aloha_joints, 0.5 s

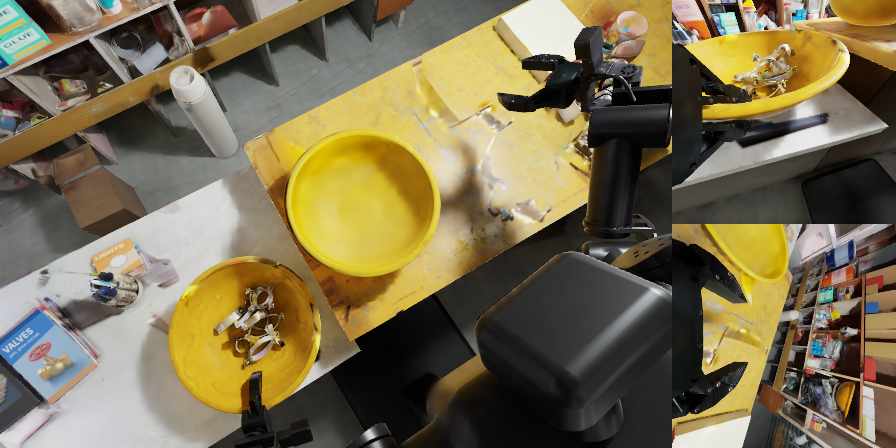R joints -5 -21 -33 -116 20 53 75, 481 -452 363, 76 30 -58, 37 -93 2, 103. L joints 22 77 -53 -93 -26 9 28, 191 421 41, 64 -21 -74, -71 22 -67, 26. Camera 199 179 1153, 22 -14 -97, -51 -86 0
[0.381, 1.348, -0.928, -1.629, -0.449, 0.154, 0.496, 0.25, -0.090, -0.365, -0.580, -2.019, 0.351, 0.924, 1.311, 1.00]

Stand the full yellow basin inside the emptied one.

[0.429, 1.485, -0.923, -1.790, -0.383, 0.224, 0.550, 0.00, -0.090, -0.365, -0.580, -2.019, 0.351, 0.924, 1.311, 1.00]
